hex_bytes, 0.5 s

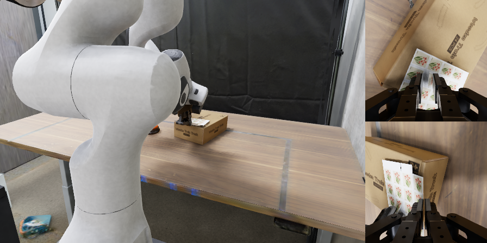R 22 330 927, 17 80 57, -35 59 -73, 2. L 14 328 1003, 51 86 0, 86 -51 1, 15. Camera 427, 0 34 94, 100 0 0

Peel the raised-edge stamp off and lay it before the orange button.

800800800800800800FFE7FE804802800800800D67
